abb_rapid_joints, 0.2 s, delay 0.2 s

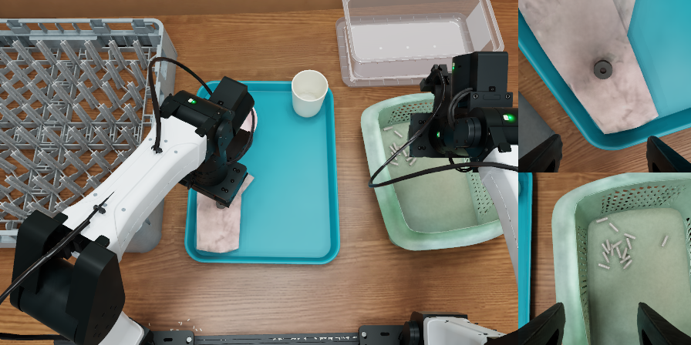R joints -1 80 71 -56 0 0, 327 -258 195, 42 -1 -91, -3 -100 0, 45. L joints -29 100 79 -72 -1 0, 266 103 126, -4 2 -100, -48 -88 0, 55. Camera 9 19 868, 36 1 -93, -2 -100 -1
T_ROB_R: MoveAbsJ [-0.5,79.7,70.9,-56.1,-0.2,-0.1], vmax, fine, tool0;
T_ROB_R: g_MoveTo 45.3;
T_ROB_L: MoveAbsJ [-29.0,99.8,78.5,-71.8,-0.7,-0.3], vmax, fine, tool0;
T_ROB_L: g_MoveTo 55.0;

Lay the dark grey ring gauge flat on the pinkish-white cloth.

T_ROB_R: g_MoveTo 46.5;
T_ROB_L: MoveAbsJ [-28.9,98.7,80.1,-72.4,-0.1,-0.2], vmax, fine, tool0;
T_ROB_L: g_MoveTo 56.0;
